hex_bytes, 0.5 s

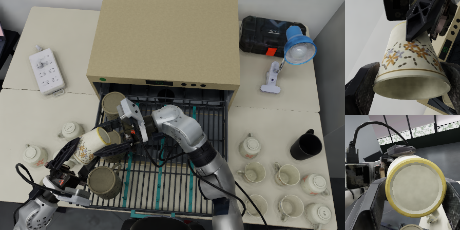R -168 604 196, -94 -7 -34, -35 27 90, 54. L -190 610 185, 62 -20 76, 42 90 -10, 65. Camera 958, 0 92 40, 100 0 0

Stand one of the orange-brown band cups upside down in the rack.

8047FD7FF8147F57FC87E8008008007FE803802697
